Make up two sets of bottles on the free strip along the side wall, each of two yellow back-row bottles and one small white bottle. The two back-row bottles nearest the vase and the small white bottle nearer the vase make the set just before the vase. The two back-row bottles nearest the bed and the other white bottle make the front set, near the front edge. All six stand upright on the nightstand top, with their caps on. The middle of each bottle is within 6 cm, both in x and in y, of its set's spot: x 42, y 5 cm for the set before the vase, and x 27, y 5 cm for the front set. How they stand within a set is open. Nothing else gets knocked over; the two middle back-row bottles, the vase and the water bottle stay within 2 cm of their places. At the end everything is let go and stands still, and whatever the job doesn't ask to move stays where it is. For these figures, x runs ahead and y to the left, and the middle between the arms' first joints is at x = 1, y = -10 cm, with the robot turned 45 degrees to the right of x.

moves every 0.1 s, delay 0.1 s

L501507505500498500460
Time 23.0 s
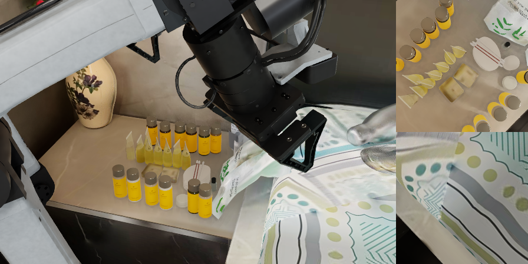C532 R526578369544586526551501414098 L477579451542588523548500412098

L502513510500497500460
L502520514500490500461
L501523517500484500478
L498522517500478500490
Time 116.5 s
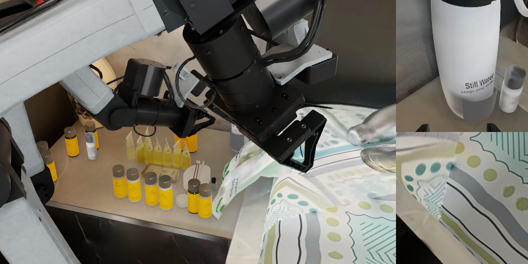C532 R526579369543586526550501414098 L510627470579537548550504414030

L537495489503514497500
L528500492502510498500
L524503494501508498500
L523506494500508499500
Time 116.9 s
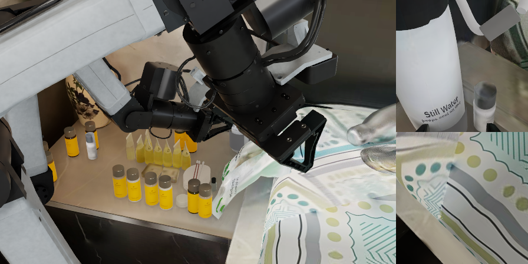C532 R526579369543586526550501414098 L517629469583537542543505410030

L520505494500507499500
L520501494500507498500
L518497494501507497500
L518498494501506497500
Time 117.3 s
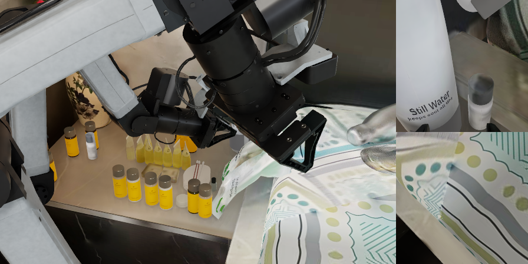C532 R526579369543586526550501414098 L520633469583539540542504409030

L517499494501506498500
L517501494500507499500
L517500495500506498500
L516498494501506498500
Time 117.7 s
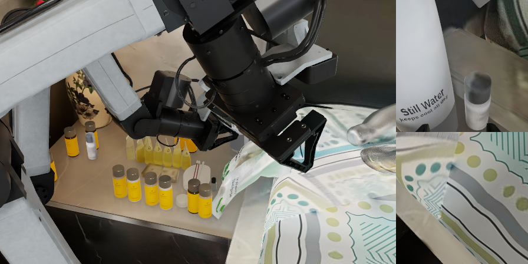C532 R526579369543586526550501414098 L521635469583540540541504409030

L514497494501506498500
L514494494501506497500
L514494495501506497500
L514494494501506497500
L514494494501506497500
L514494494501506497500
L514494494501506497500
L514494494501506498500
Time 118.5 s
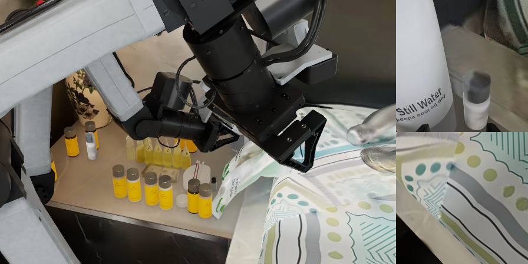C532 R526579369543586526550501414098 L521636469583540539541504409030

L513494494501506498500
L514494494501506497500
L513494494501506497500
L513494494501506498500
L513494494501506498500
L513494494501506498500
L513494494501506498500
L513494494501506498500
L513494494501506498500
L513494494501506498500
L511496494501505498500
L507500495500504499500
L504500497
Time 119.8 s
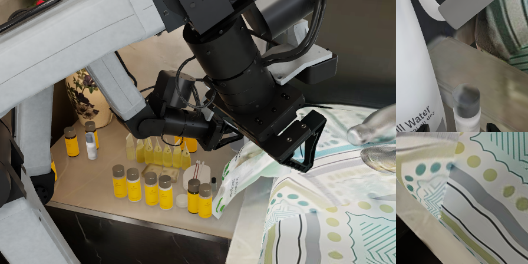C532 R526579369543586526550501414098 L524635467585538537538504408030

L503498499
L503498500
L502498500
L502498500
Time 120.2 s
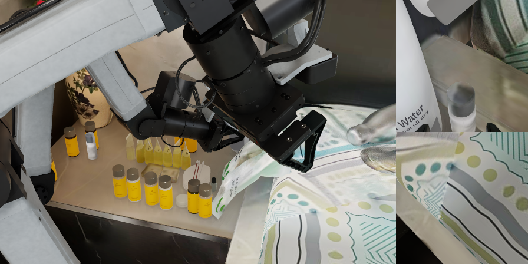C532 R526579369543586526550501414098 L524635467585539536537503407030

L507501502
L512503503
L516505504501501498500
L515505504
L513505505
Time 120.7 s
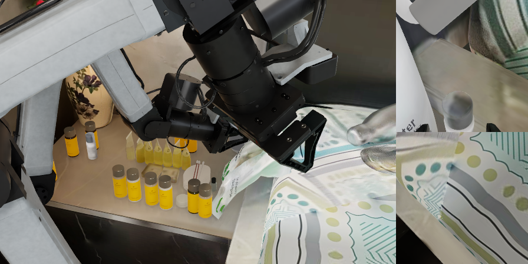C532 R526579369543586526550501414098 L528637468586538535536504407030

L510504504
L509502504
L509502504
L507502504
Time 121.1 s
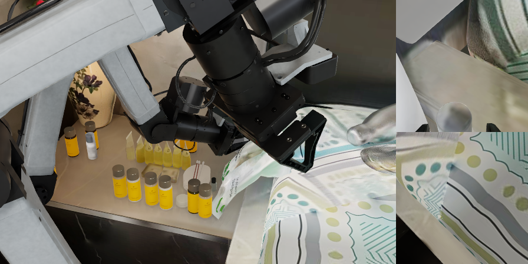C532 R526579369543586526550501414098 L530639469586538534535504407030

L507502504
L507502504
L506501504
L503500503
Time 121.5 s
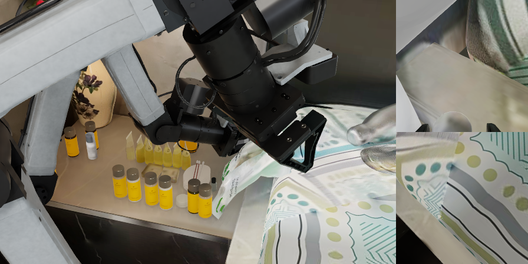C532 R526579369543586526550501414098 L533640469586538534535504406030

L502499503
L501499503
L501499503
L501499502
L501499502
L501499503
L501499503
L501499502
L501499502
L501499503
L501499502
L501499502
L501499503
L501499503
L501499503
L501499503
L501499503
L501499502
hold
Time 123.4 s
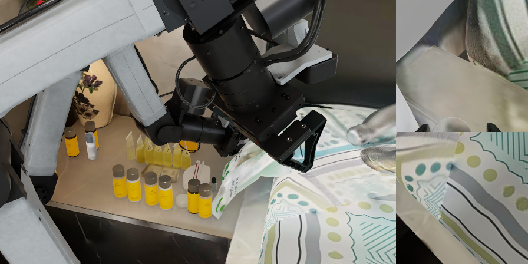C532 R526579369543586526550501414098 L533640470587537534535504406030

hold
hold
L500500501500499499479
L500500501500499499479
L499501500500499500490
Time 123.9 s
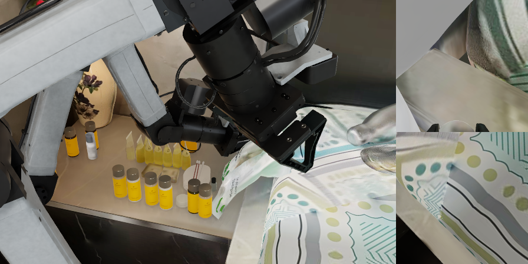C532 R526579369543586526550501414098 L534639470587536534535504407019

L499501500500499500492
L499501500500499500492
L499502499500500500492
hold
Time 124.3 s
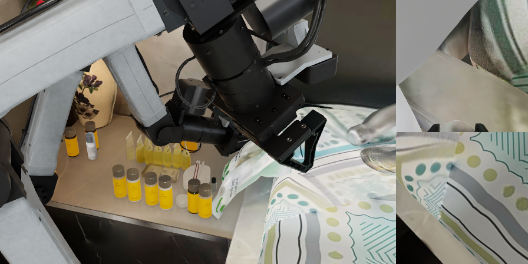C532 R526579369543586526550501414098 L534639470587536535536504407019

L499502499
L499502499
L499501499
L499501499
L499502499
L499501499
L499501499
L499501499
L499501499
L499502499
L499501499
L499501499
L499501499
L499501499
L499501499
L499501499
hold
hold
L499501499
L499501499
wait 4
L493500496499500501490
L487499493498500502490
L480494492498500503490
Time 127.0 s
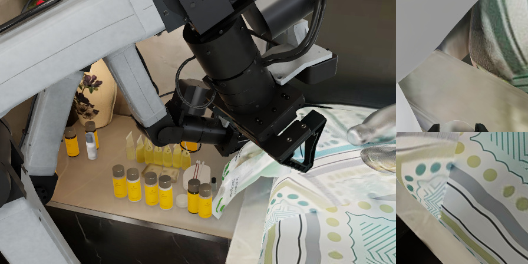C532 R526579369543586526550501414098 L534639470587536535536504407019

L476489494
L479485493500499501490
L483481492501497499490
L482477494501492498490
